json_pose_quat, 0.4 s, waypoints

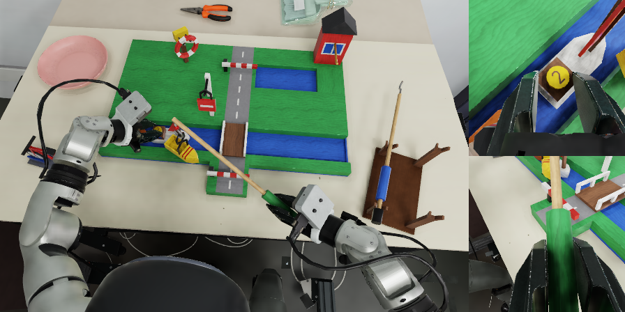R 242 -98 110, 45 81 -37, 87 -49 -1, 18. L 410 183 52, 50 -49 -71, -70 -72 1, 28. Camera 79 -37 660, 42 4 -91, 9 -100 0
{"right": {"position": [0.242, -0.098, 0.110], "rotation": [0.284, -0.717, -0.417, -0.482], "gripper": 0.018}, "left": {"position": [0.410, 0.183, 0.052], "rotation": [0.146, 0.858, -0.348, 0.349], "gripper": 0.028}}

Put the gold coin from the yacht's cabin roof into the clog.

{"right": {"position": [0.242, -0.099, 0.109], "rotation": [0.284, -0.717, -0.416, -0.482], "gripper": 0.000}, "left": {"position": [0.409, 0.182, 0.048], "rotation": [0.150, 0.857, -0.349, 0.349], "gripper": 0.026}}
